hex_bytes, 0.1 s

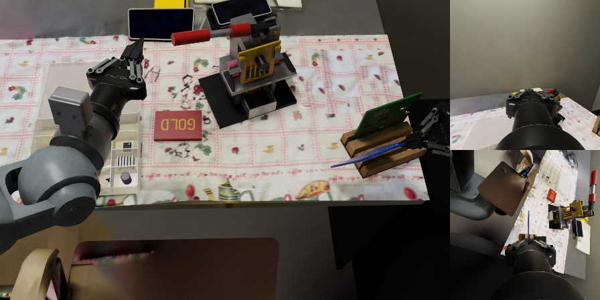R 328 713 395, -39 89 25, -34 -39 85, 4. L -139 560 502, 23 17 96, 97 0 -24, 2. Camera 876, 0 88 47, 100 0 0

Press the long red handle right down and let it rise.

7738397B48E07FE82DFFF800800800800800800F85
